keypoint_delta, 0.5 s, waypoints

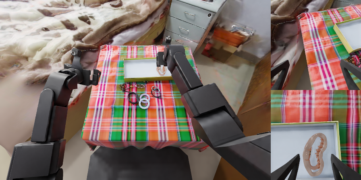R 159 502 467, -1 88 47, 100 0 2, 59. L -215 443 359, 19 61 77, 97 0 -24, 99. Base. Camera 568, 0 86 50, 100 0 0

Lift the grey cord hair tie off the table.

R511465482481503466451500514 L500500500496500501505500499 B500500500
